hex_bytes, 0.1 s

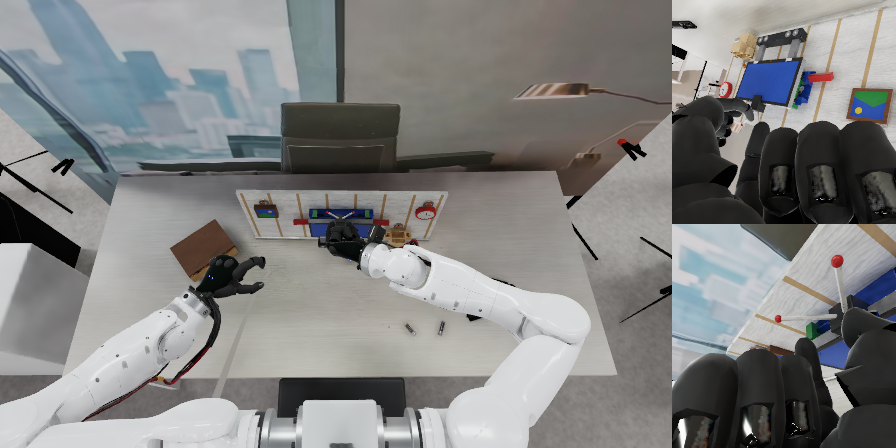R -5 960 482, 1 44 90, 100 2 -2, 29, tips -20 -128 193, -10 -164 193, -19 -118 105, -9 -115 98, 5 -116 88. L -205 954 342, 86 52 5, 3 -15 99, 31, tips -22 135 201, -15 169 194, -13 122 113, 1 121 103, 13 122 91. Camera 1233, -1 89 45, 100 2 0

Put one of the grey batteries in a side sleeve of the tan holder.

7FB801801800800800AFF800800800800800800800800800800800800800800800800800800800800800A49800800800800800800800800800800800800800800800
